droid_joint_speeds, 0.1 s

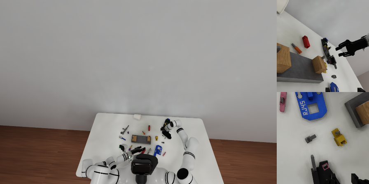R joints 53 88 -122 -45 74 65 -130, 456 -233 94, 18 15 -97, 54 81 22, 34. L joints -9 -95 162 83 -42 23 -41, 266 -2 114, 46 -79 -41, -34 -58 74, 62. Camera -51 22 1338, 66 3 -75, 4 -100 0

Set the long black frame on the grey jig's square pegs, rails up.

[0.06, -0.01, -0.27, -0.13, -0.38, 0.00, 0.19, 0.45, 0.02, 0.00, -0.01, 0.00, 0.05, -0.01, -0.03, 0.00]
